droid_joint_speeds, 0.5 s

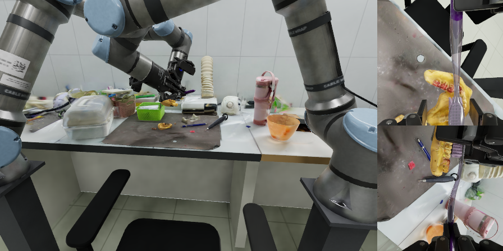R joints 0 -117 -80 -122 57 38, 281 -33 200, 55 -63 -55, 66 -8 75, 8. L joints -125 -123 -72 -108 82 -255, 351 43 140, -52 19 -83, -54 68 49, 56. Camera -430 -129 377, 91 9 -40, 10 -99 0

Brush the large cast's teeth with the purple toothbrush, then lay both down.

[-0.06, 0.03, -0.08, 0.12, 0.01, -0.07, 1.00, 0.00, 0.00, 0.00, 0.00, 0.00, 0.00, 0.82]
